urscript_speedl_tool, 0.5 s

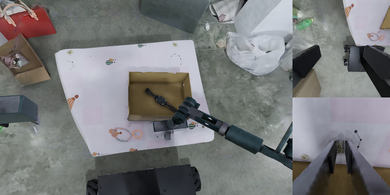R 182 897 165, -2 100 1, -99 -2 -15, 14. L -316 574 125, -1 100 1, 99 1 12, 80. Camera 919, 10 93 35, 99 -11 0

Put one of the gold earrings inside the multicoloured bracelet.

speedl(in_tool([-0.017, 0.219, -0.052, -0.45, -0.34, 0.12]), a=5) # right
rq_move(255) # right
speedl(in_tool([0.000, 0.000, 0.000, 0.00, 0.00, 0.00]), a=5) # left
rq_move(0) # left
